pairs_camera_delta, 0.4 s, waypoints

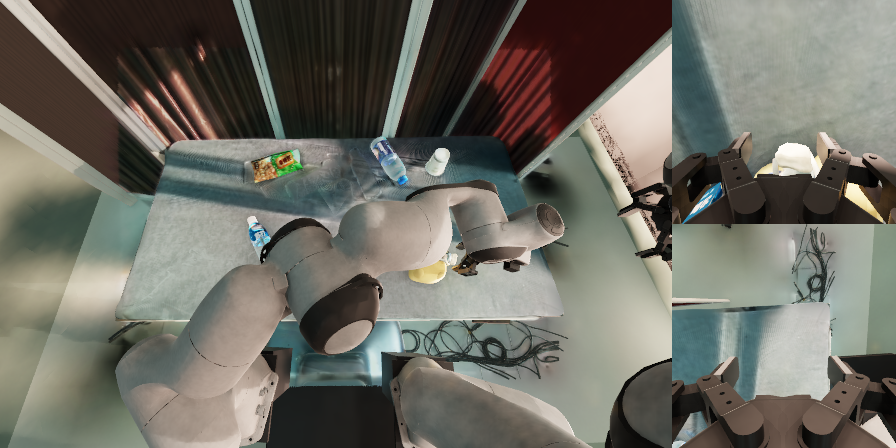R 635 21 571, 5 41 91, -2 91 -41, 85. L 379 104 824, -12 34 93, -33 87 -36, 63. Camera 864, -2 -40 -92

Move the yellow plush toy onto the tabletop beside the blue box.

R: position x=+0 y=+0 z=+0 | L: position x=+1 y=-6 z=-17 rotation rx=-0.4 ry=-0.1 rz=+0.0 grip=+22
